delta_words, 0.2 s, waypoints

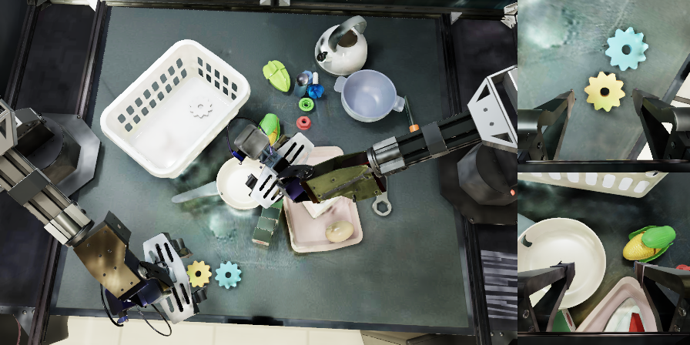R 11 788 279, -36 81 47, 61 -17 77, 64. L -123 805 61, 25 96 11, 42 0 -91, 62. Camera 848, 0 95 31, 100 0 0

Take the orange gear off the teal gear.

R right 0 L left 2 down 5 cw 1 tipright 1 open 2
